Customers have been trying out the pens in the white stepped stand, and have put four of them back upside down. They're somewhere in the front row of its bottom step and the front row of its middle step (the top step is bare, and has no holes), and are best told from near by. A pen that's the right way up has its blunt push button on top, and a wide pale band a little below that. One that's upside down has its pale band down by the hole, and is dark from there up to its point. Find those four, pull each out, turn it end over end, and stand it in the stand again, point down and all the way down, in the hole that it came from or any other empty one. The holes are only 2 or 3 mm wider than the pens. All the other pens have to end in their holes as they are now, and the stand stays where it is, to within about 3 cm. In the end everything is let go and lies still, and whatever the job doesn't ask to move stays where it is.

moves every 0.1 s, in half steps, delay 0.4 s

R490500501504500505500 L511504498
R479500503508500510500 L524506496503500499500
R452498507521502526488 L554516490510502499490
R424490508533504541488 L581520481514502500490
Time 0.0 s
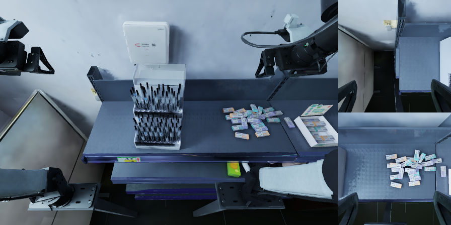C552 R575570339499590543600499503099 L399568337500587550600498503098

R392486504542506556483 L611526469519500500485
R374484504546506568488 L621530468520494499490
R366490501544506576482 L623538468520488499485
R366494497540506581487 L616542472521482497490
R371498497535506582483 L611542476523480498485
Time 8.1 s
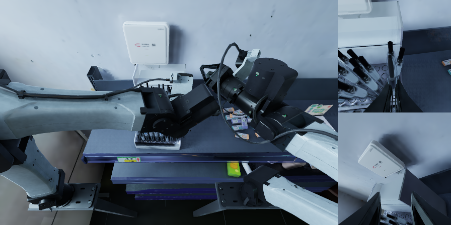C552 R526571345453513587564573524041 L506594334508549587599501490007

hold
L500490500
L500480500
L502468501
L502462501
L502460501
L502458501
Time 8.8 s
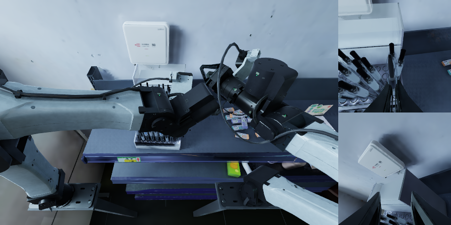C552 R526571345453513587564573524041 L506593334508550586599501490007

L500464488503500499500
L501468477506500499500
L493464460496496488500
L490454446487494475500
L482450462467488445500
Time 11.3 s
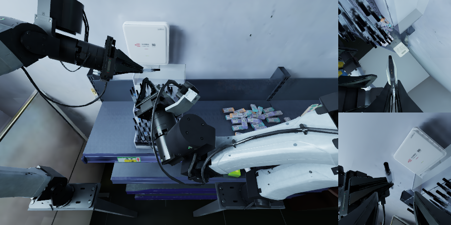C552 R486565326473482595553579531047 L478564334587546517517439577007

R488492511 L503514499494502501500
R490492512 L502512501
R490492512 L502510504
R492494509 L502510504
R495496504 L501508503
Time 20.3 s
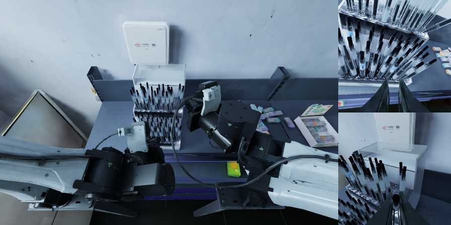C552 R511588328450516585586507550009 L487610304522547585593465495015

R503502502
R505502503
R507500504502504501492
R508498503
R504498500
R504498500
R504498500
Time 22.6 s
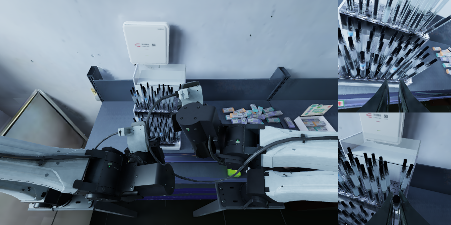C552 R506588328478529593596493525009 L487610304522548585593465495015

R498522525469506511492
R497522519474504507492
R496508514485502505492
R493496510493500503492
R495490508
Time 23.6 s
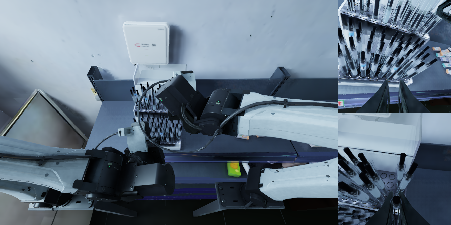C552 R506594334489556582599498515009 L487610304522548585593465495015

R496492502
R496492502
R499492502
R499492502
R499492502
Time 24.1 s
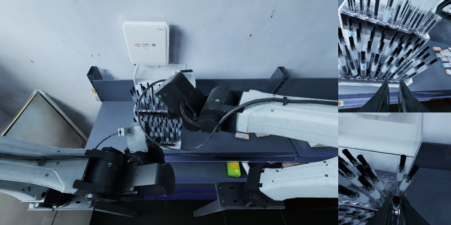C552 R506594335489558581599497515009 L487610304522548585593465495015

R499494502
R499494502
R499494502
R499494502
R499494502
R499494502
R499494502
R499494502
R499494502
R499494502
R499494502
R499496502
R500496500
hold
R506514499499500497506
R510534495499500494500
R510534495497500493514
R514536493495500492509
R512536489494500491500
R510536488494498491500
R510536488494498491500
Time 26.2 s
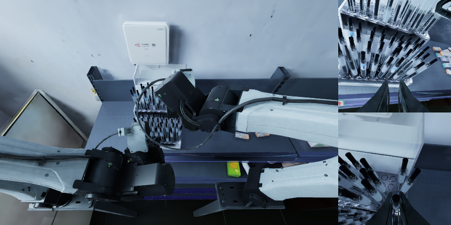C552 R506594336489556582599498515014 L487610304522548585593465495015

R509536487493498493500
R508530488494498494500
R504506476499496497500 L504508500500500507500
R505484463504496500500 L508516498499502513500
R512466453505500518500 L522538492499504531500
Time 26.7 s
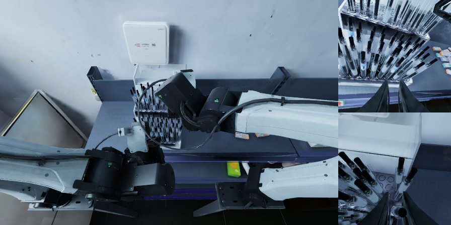C552 R507596336491557582599496514019 L487610304522548585593465495015

R518456447505502532500 L531554489501506543500
R522448469503506562513 L538562503502506549500
R520442491502508585513 L536558521503506547500
R518450498500504588513 L525534535501504532500
R522466495497500579507 L509516544501502520500
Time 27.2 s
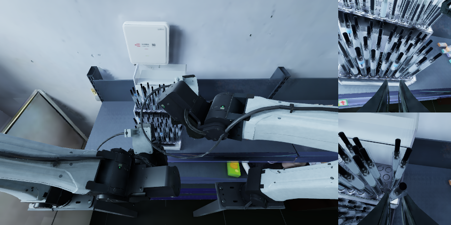C552 R509595330488557582599497516018 L489614304517550585597476495015

R513486492492496557506 L500502536501502510500
R501494491493494541500 L500500522502502508500
R491500492494492524500 L498500511500502507500
R490504493494492513500 L496502509
R492504495495494508500 L496500509
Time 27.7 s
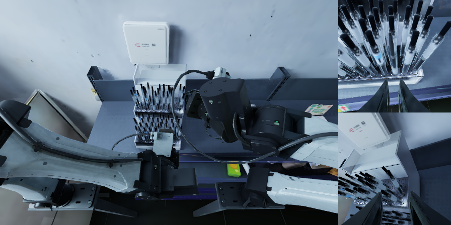C552 R515583329468540586588546512038 L495623307508553585600498492015

R493502496496496507500 L496500509
R495500497497496505500 L497500508
R495500497 L498500506
R497500498
hold
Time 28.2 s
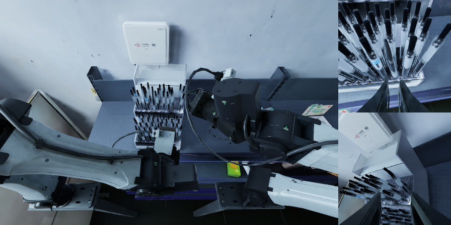C552 R516583328462537585582556512040 L495623308508553584600500490015

hold
hold
hold
hold
L492510505500500504500
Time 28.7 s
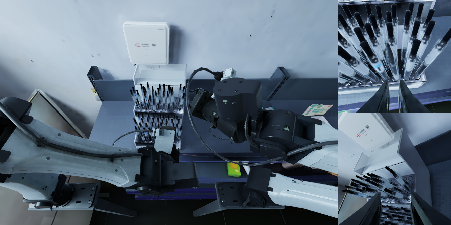C552 R515583328460537584580558512040 L494623309507553585600501491015

L485520509500502507500
L483520515499502509500
L479522517500502512500
L482516517500502512500
L485514516499502509500
L495506511498502506500
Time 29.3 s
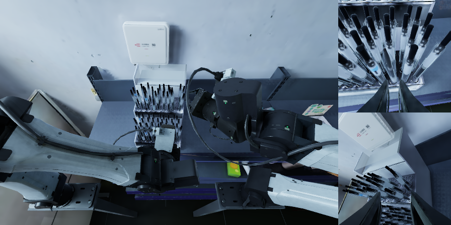C552 R515583328460538584580558512040 L495623311508553585600500491015

L503496507499502502500
L504496500
L503496499
L503496499
L503496499
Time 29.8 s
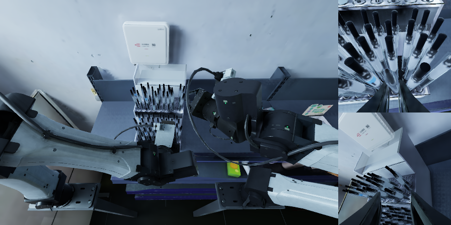C552 R515583328460538584580558512040 L495623314507553585600501491015

L503496499
L503496499
L503496499
L503496499
L503496499
L503496499
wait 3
L500498500500500500491
L500498500500500500491
hold
L496500502
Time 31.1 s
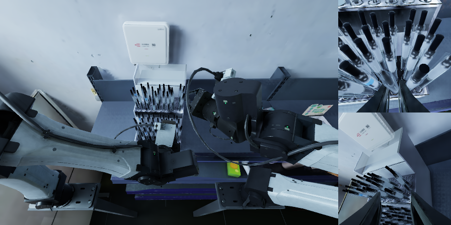C552 R515583328460538584580558512040 L495623314508553584599501490015

L508486503499500497500
L519470503499502494500
L518464505497502493500
L512462503496500495500
L511458502497500493500
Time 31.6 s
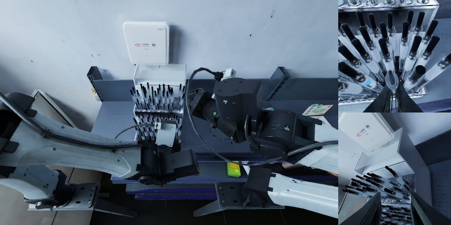C552 R515583328460538584580558512040 L496623314508553584599500490008

L511456502499500490500
L500478500499500494500
L491494499499500497500
L494500498
L491500499
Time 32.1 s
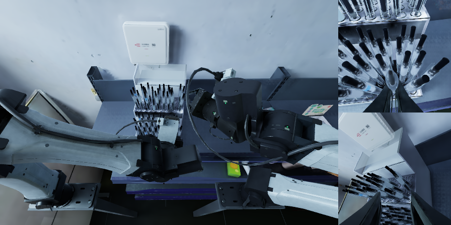C552 R515583328460538584580558512040 L497618314508555583599502489008

L491502499
L491502499
L492502497
L492502497
L494504498
L494506498
L496506500
L497504501
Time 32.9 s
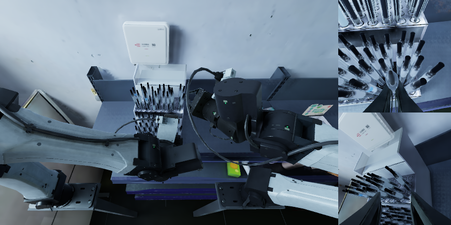C552 R515583328460537584580558512040 L497617314509555583599501489008

hold
hold
L500490500
L500478500
L500466500
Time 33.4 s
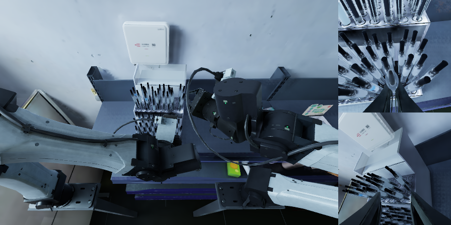C552 R515583328460537584580558512040 L496617314509555583599501489008

L503456502
L505448503
L507446504
L512450493
L512454482505498496500
L504446464501496487500
L503434447497494475500
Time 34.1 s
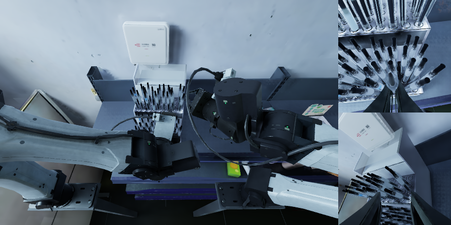C552 R515583328460537584580558512040 L494613314508556582599502489007

L484428466478488450500
L472426489460480429500
L453440503443478423500
L447464508435480427500
L455486504429484430500
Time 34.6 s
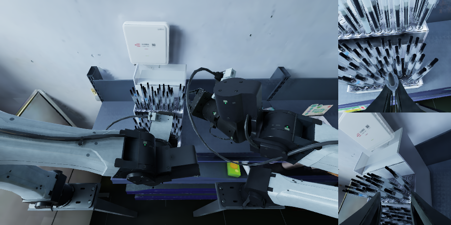C552 R515583328460538584580558512040 L492607308508558581600500490007

L464492500427490429500
R489500495502500504500 L473492501424492427500
R479500491506502506500 L477492499423496424500
R454502480510504514500 L485490497422498421500
R430504469516504520500 L487488494422500418500
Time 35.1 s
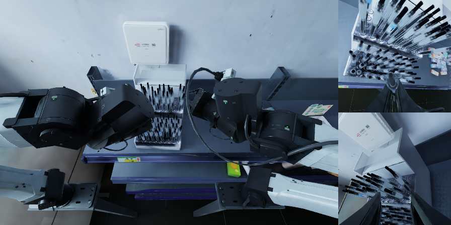C552 R515583328460538584580558512040 L478591314533572561582446520007

R407510459520508525500 L492480495421502416500
R401516455521514526500 L493472493423504412500
R398518451524516525506 L498468489430506417500
R401522450525518524506 L500466486435506420500
R405520462527518517505 L505470482448510437500
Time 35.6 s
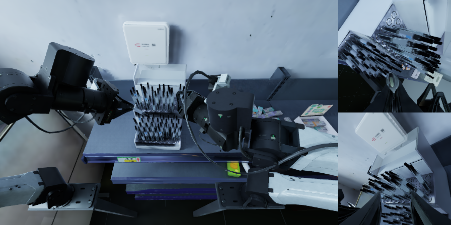C552 R503579324454520587569569520040 L466588322562568539541429558007

R401526472526518507500 L508480481457510453500
R417516511519514493500 L512486482472512470500
R428496541511506486500 L511494486480510483500
R452478545507500493500 L509498489486508489500
R461476542506496499500 L508502495490506493500
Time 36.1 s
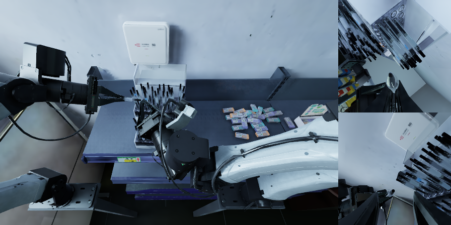C552 R480581316461490591546584529047 L462583325586545525508440580007

R463488517504492498500 L507504497492506495500
R466492504504490498500 L507504497492506495500
R471492498503490499500 L504502498493504496500
R473492497503492499500
R473492497503492499500
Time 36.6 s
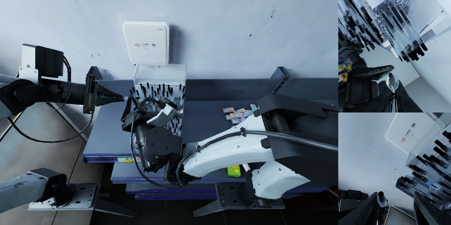C552 R473581323466489593552580529047 L463582323589541521506445583007

R475492498503492499500
R481496497503494499500
R487498499
R493500500
hold
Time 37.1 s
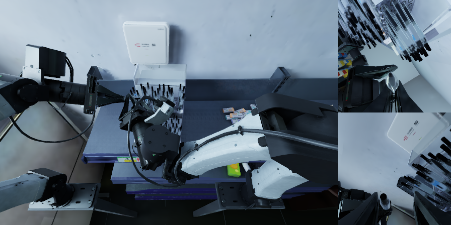C552 R471581323464488593551580530047 L464583323590539518507447585007

hold
hold
hold
hold
hold
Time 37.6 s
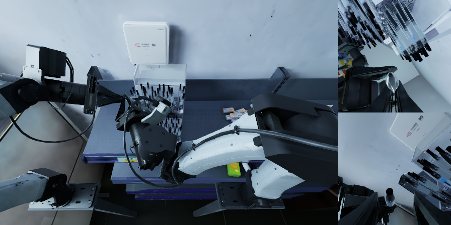C552 R469581323462488592551580532047 L464583323590539518507447585007

hold
R498496499500500500479
R498492496500500500479
R498494496500500500464
R499498497498500499473
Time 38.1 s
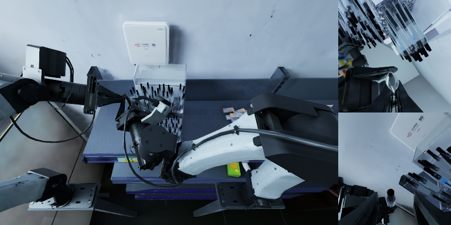C552 R469580323462488592551580532047 L464583323590539518507447585007

R501502498499500497492
R504502498499502497492
R504502498499502497492
R504502498
hold
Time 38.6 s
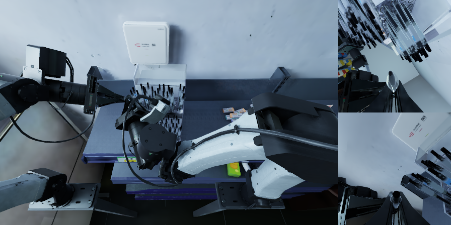C552 R468579323461487591550580533009 L464583323590539518506447585008

L502500501502500501516
L500498500502500501516
R502498497 L500498500502500501509
R501496498
R503496499
R503496499
R501496498 L489494498502500501506
L479488496500500500506
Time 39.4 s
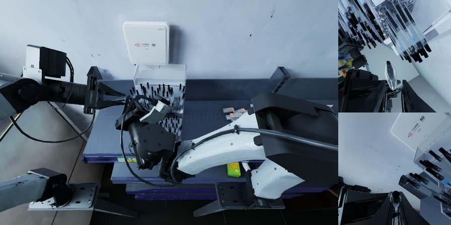C552 R469580323462488592552579532009 L464583323590540518506447585022

R507500490500498500492 L457480489509502504516
R510502480500498496492 L443466482523504505514
R525512454503498485492 L468490472550510518500
R534524429503496473492 L498516466575516532496
R550536411506496458492 L516552458579514544490
R565544406508496448492 L514586457569506552492
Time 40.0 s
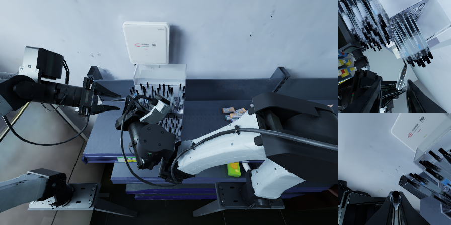C552 R469580323462488592552579532009 L456585321587546518506454589041

R582552425510496437492 L508598465566498557493
R592558443513498432492 L502600475567492558495
R599556471512498434492 L496596483572486558492
R600560486513496432492 L491596492573482559494
R597556501511494438492 L487592499577478557493
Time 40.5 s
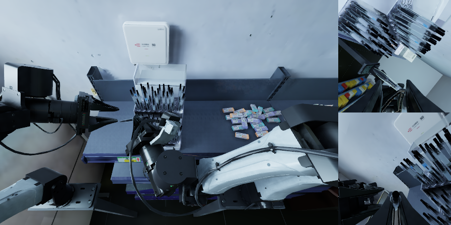C552 R479586305453496588569560539009 L461591309580550532530420552030

R588556504509492442492 L482584505583474556495
R554560516507494459492 L478570512579472551494
R520564525502494478492 L475558517575472546500
R499566528502494482492 L470538524559474534500
R494562524501494479492 L471522522547478523500
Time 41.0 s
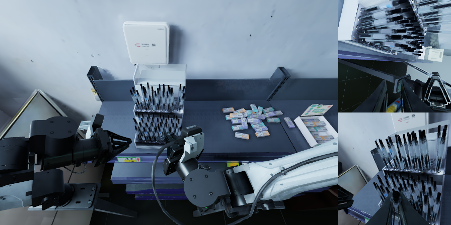C552 R500597302453513587588515545009 L467609297568554549557419510018

R494546513502494482492 L476504523530482512500
R497530505500494486492 L480502516519488508500
R501524503499496490492 L485500512512492503500
R503520502500498493492 L488504507508494503500
R505518503500500493492 L490506505507496504500
